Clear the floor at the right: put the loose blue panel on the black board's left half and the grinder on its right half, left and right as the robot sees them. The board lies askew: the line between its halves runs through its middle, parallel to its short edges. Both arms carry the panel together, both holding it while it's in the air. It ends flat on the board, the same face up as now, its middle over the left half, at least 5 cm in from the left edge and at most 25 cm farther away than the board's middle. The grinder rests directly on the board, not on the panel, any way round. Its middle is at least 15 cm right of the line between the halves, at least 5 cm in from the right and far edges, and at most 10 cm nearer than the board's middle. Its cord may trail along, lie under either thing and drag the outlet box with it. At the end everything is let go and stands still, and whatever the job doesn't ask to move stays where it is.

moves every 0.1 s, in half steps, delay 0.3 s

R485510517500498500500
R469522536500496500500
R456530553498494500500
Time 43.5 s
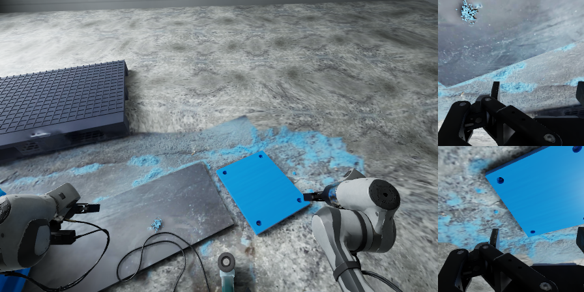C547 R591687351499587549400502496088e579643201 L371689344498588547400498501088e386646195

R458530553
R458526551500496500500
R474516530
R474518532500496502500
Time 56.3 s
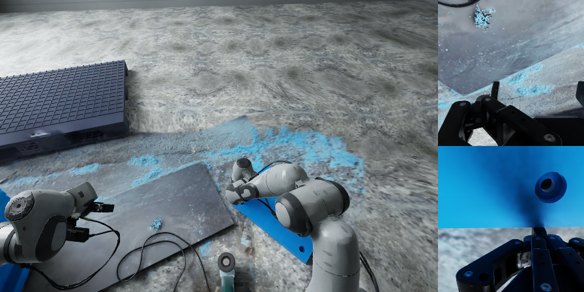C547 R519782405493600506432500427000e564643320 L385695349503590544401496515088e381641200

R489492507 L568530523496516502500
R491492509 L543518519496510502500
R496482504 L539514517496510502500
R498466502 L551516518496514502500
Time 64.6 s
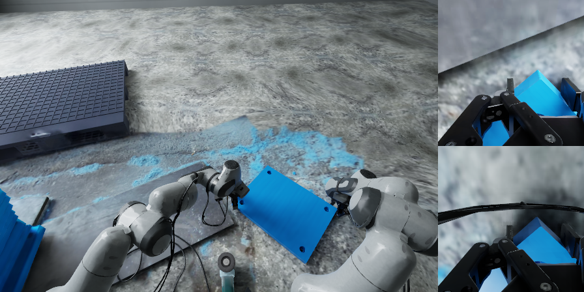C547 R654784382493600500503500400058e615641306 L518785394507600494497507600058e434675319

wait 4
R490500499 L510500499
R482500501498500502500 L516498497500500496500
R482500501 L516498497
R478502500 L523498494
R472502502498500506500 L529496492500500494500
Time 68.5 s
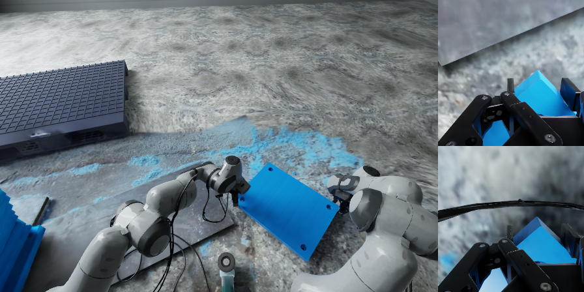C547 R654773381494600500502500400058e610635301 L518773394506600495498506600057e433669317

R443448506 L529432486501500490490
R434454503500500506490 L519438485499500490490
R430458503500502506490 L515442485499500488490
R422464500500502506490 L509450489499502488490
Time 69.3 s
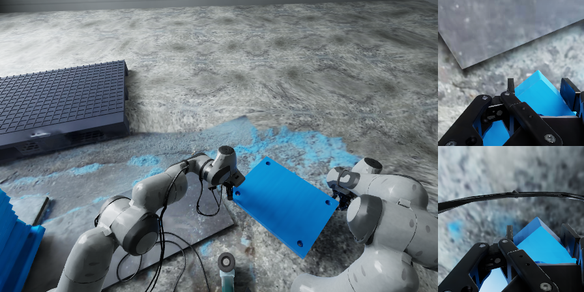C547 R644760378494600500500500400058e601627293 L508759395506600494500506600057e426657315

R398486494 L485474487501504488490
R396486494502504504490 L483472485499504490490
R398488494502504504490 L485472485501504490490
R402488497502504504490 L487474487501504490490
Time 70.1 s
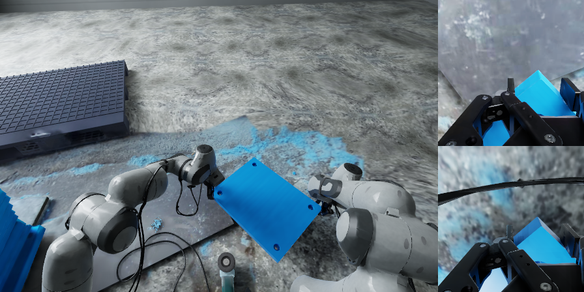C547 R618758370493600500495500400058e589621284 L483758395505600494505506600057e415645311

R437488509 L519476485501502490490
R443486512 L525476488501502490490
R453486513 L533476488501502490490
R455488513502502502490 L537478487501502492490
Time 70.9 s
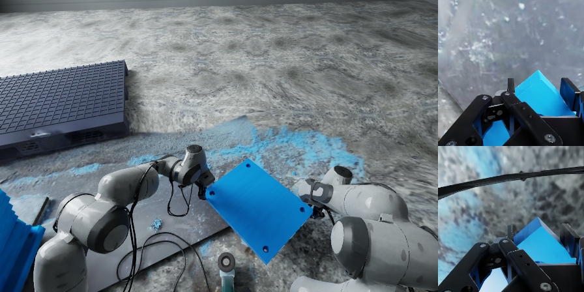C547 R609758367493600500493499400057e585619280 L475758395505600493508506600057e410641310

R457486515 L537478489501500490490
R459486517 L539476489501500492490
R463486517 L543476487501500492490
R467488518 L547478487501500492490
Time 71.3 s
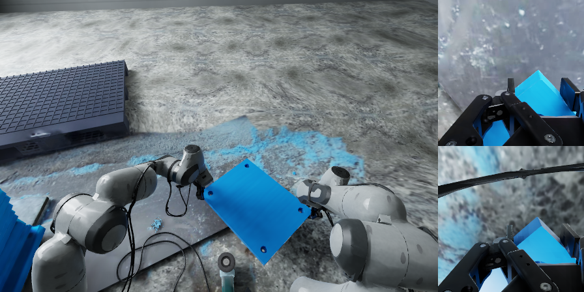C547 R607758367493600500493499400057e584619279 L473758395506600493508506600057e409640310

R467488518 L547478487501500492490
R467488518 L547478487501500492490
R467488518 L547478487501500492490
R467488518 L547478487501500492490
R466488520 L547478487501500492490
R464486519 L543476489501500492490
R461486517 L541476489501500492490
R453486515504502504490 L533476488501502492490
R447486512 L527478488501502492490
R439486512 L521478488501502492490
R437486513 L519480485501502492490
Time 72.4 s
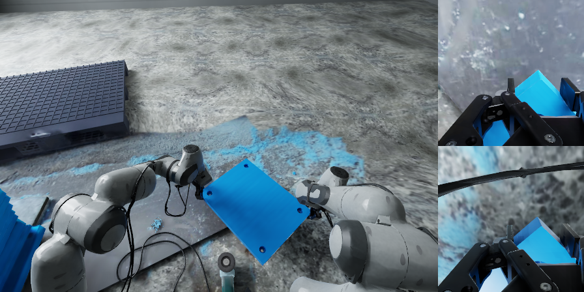C547 R606758366493600500492499400057e583619278 L472757395506600493508506599057e409640309

R429486511504502502490 L511478487499502492490
R423486508 L507480486499502492490
R415484508504504502490 L499478486499504492490
R413484508 L497480484501502490490
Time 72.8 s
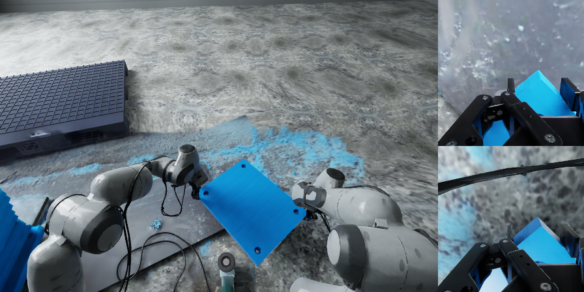C547 R600758364493600500491500400057e580618276 L466757395505600493510506599057e406638308

R405484505504504502490 L491480483501504490490
R401484505504504502490 L487480485501504492490
R396484502504506502490 L483480487500506494490
R397484504504506504490 L485480487501506492490
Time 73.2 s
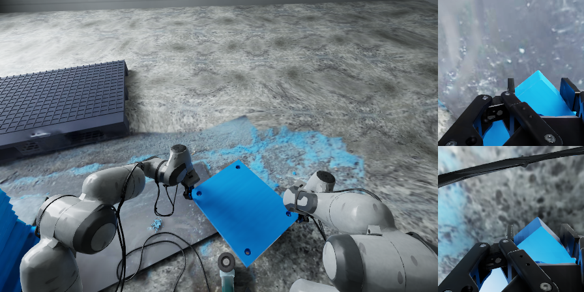C547 R587758361493600501488500401057e576618271 L454758395506600493512506599057e402635306

R423484512504504504490 L509480485499504492490
R423482512506504504490 L507482484499504492490
R413480512506504502490 L499480486500504494490
R417480512506504502490 L501482484500504494490
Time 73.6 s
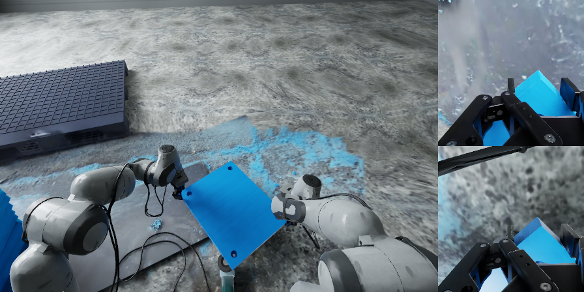C547 R575758357493600500486499401057e572617267 L443757395505600493515506599057e398633304

R413480512506504504490 L499482484498504494490
R417480514506504504490 L501484486499504492490
R419480516506504504490 L505484486499504492490
R411478513506504504490 L497484484498504494490
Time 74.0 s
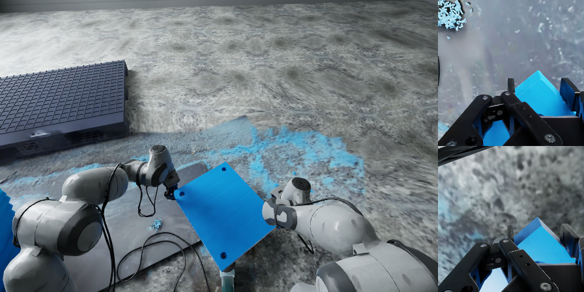C547 R566758355494600501484500401057e570617264 L435757395505600493516506598056e396631303

R413478512506504504490 L499482484498504494490
R419478514506504504490 L505484484498504494490
R409478513508504507490 L497484484498504494490
R411476513508504507490 L497484484498504494490
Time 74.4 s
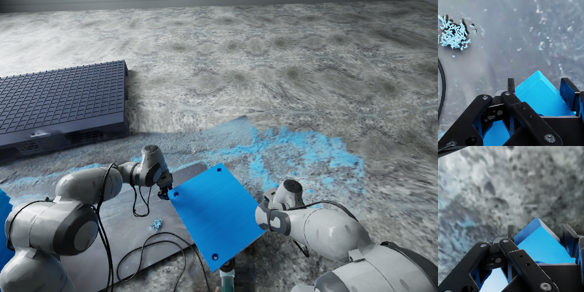C547 R556758352494600501481499402057e568617262 L426757395505600493519506598056e393630302

R417478516508502505490 L505486484498504494490
R409474515508504505490 L497484484498504494490
R409474515508504507490 L497484484498504494490
R414476518508504507490 L503484484496504494490
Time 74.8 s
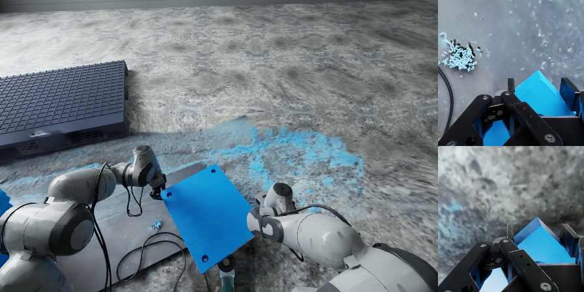C547 R545758349494600501479500402057e567618260 L415757395505600493521506598056e391630301

R407476515508504507490 L497486482496504494490
R407476515508504507490 L497486484496504494490
R410476517508502507490 L501486482496504494490
R406474517507502509490 L495486482496504494490
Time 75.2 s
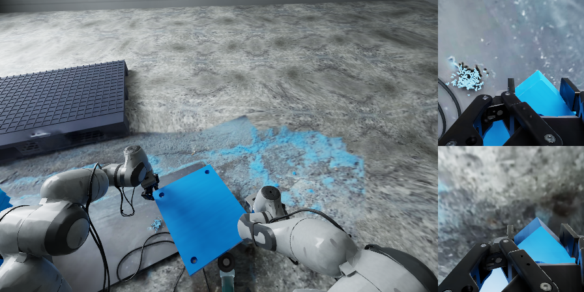C547 R536758347494600501477500403056e566618259 L408757395505600493523506597056e388629300

R406476517507504509490 L497486482496504496490
R408476517507504509490 L501486482496504496490
R403474515507504509490 L495486482496504496490
R402472517508504507490 L493486483496504494490
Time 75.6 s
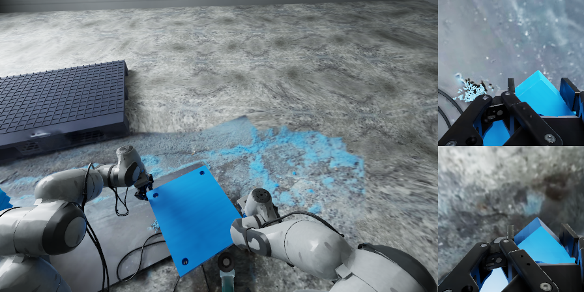C547 R526758344494600501475500403056e565618260 L398757395505600493525506597056e386629299

R408472517507504509490 L499488484496504494490
R402472517507504509490 L495488482496504494490
R405474515507504509490 L497488482496504496490
R406474517507504509490 L501488482496504496490
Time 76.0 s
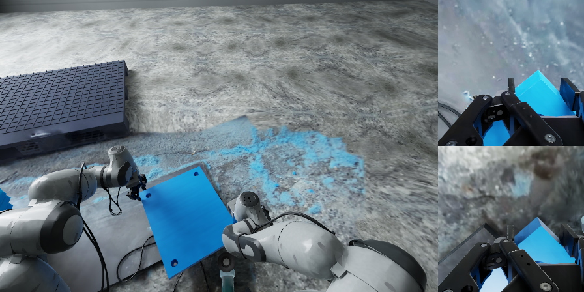C547 R514758341494600501473500404056e564618262 L388757395505600493527506596056e384628299

R400470517507504511490 L493488481496504496490
R400472517507504511490 L495486484496506494490
R406472517507504511490 L501488482494504494490
R400470519507504513490 L495488482494504494490
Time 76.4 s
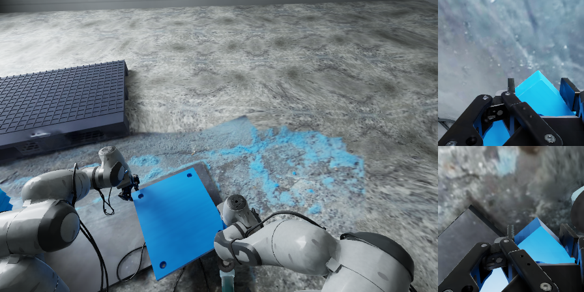C547 R505758338495600501471500404056e563618265 L380757395505600493529506596056e381628299

R400470517507506511490 L497490486494504494490
R404470517507504511490 L501490484494504494490
R400468517507504513490 L495492480494504494490
R400470517509504511490 L497490484494506496490
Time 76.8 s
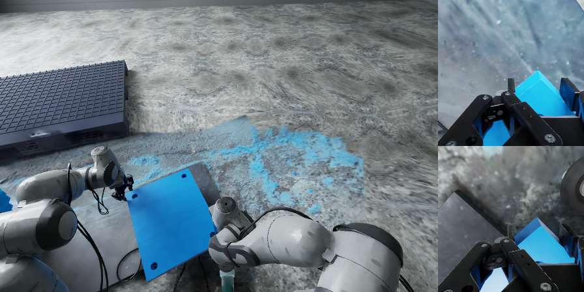C547 R494759335495600501468500405055e563619271 L371757395505600493531505595056e379629299

R405470515509504513490 L501490482494506496490
R399466517507504515490 L493492479492504493490
R399466517507504513490 L493490483494504494490
R402466517507504513490 L499490482494504494490
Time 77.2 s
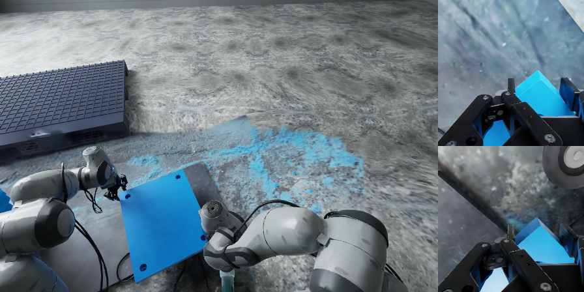C547 R483759332495600502467500406055e563621279 L360757394504600493534506594056e377629299

R402468519505502512490 L496492478492502493490
R402468519507504513490 L497490484494504494490
R404468517507504513490 L501492484494504494490
R399468515507504515490 L493494479492504493490
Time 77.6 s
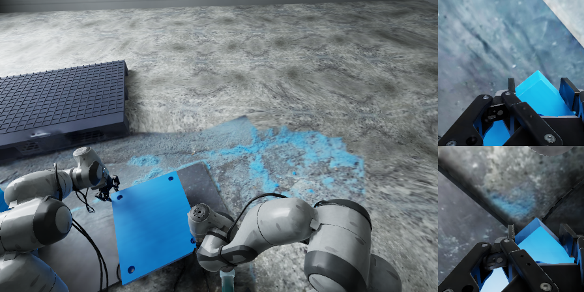C547 R474759330495600502465500406055e561623287 L352757394504600493535505594056e374630300

R400472517507506513490 L495496484492504493490
R406470519505504512490 L499496482492504493490
R402472519505502512490 L494500475492502493490
R402476519507504513490 L495500482494504494490
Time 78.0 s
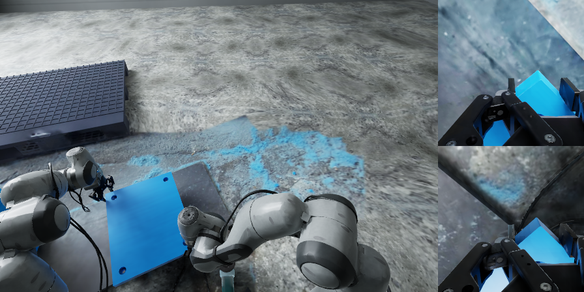C547 R463759327495600503462501407055e558626293 L343757395504600493538505592056e372631301

R404476517507506515490 L501500484494506494490
R402478517505504514490 L494508477492504493490
R404480523505504512490 L493508481492504493490
R408480523507504513490 L497506482492504493490
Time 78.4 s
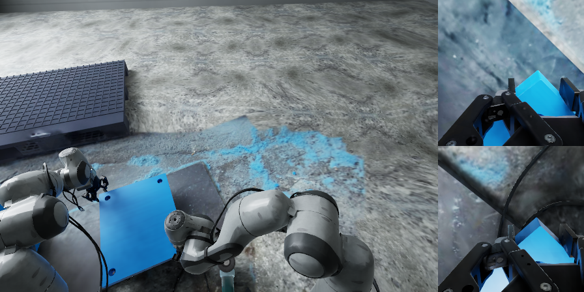C547 R452761323495600502460500408054e552631298 L333759394503600493540505592056e369633303

R404484519507504513490 L492512477492504493490
R404488521507506513490 L493514481492504493490
R410484521505504512490 L499512482492504493490
R412490524505504512490 L498518478493502491490
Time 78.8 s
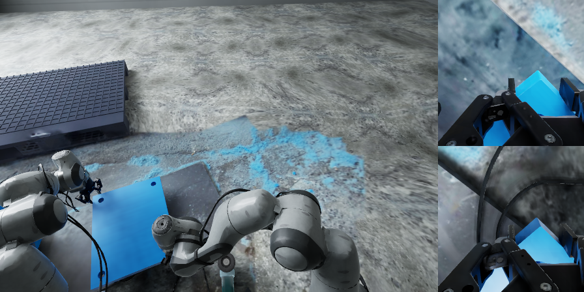C547 R443763321495600502459500409054e545636302 L325762394503600492541506591056e365636306

R420490526507504513490 L503520482495502492490
R414498524507506513490 L499528484495504492490
R418500522505504512490 L502532478492502493490
R439486532505502512490 L519512483494502494490
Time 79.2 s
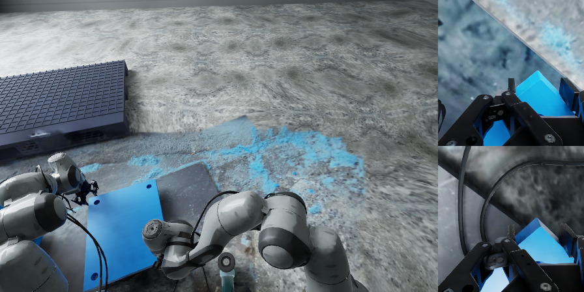C547 R432768319495600502457500410054e537643304 L316769394503600492544506590056e361641309

R449482534507502513490 L527506486494502494490
R450484530507502513490 L527508482492502493490
R450484528507502513490 L528510480492502493490
R453486533505502512490 L530510480492500493490
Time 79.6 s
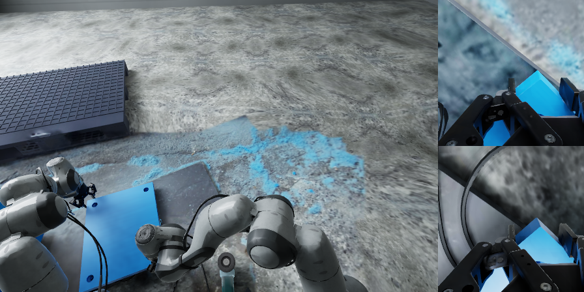C547 R428772318495600502456500410054e533647305 L313773394503600493544505590055e358644311

R459482535507500511490 L534504480492500493490
R459482533505502510490 L534506480492500493490
R460480531505502510490 L534504478492500493490
R462486531505502510490 L534504478492500493490
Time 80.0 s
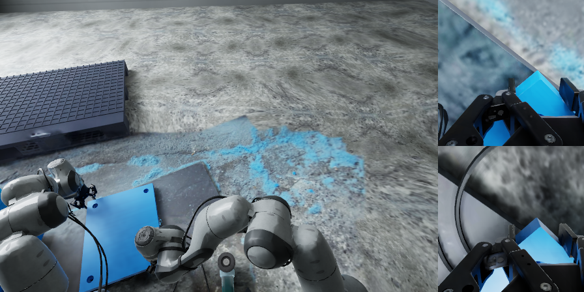C547 R427775318495600502456500410054e532648305 L312777394503600492544506589055e358646312

R466492530505500510490 L532506478492500493490
R468498528505500510490 L532510478492500493490
R468498528505502510490 L532508478492500493490e492496493
R468498526505502510490 L532508478492500493490e493496491
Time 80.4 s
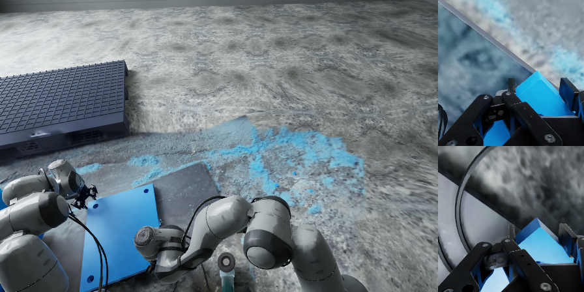C547 R427775318496600502456500410054e531649305 L312778394503600492545506589055e357646312

R468498526503502510490 L532508478492500493490
R468498526503502510490 L532508478492500493490
R468498526503500510490 L532508478492500493490
R468498526503500510490 L532508478492500493490
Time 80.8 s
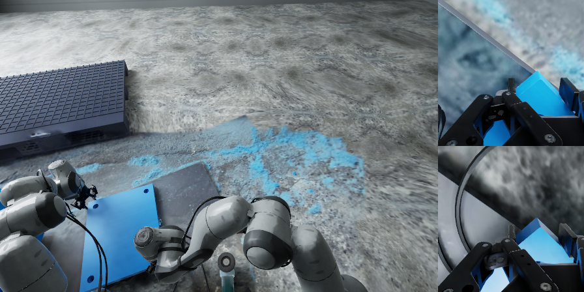C547 R427775318496600503456501410054e531648305 L312778394503600493545505589055e356646312

R468498528503502510490 L532508478492500493490
R468498528503502510490 L532508478492500493490
R468498526503502510490 L532508478492500493490
R479498518503500508490 L521504486494500496490
R489498511502500504490 L511500493496500498490
R498496504502500502534 L502498498498500498533
R504496496500500498535 L494494506500500500533
R500484500500502500538 L498484504500500500536
R500472502500502500529 L500474500500500500529
R500444504500504502520 L504452494498500500520
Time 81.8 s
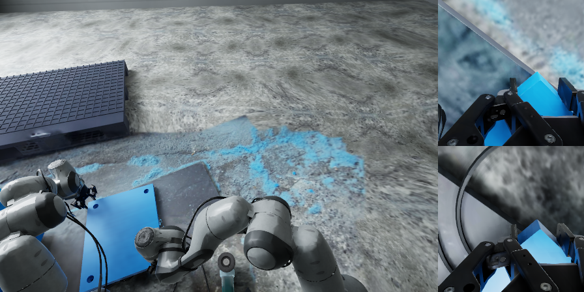C547 R428775317496600504456501410059e532647304 L311778395503600492545505589058e356646312

R502428502498504500510 L504432494500500500512
R525418494498518500500 L514426499
R547418487498532500500 L524432502
R566450481500532500500 L531450508
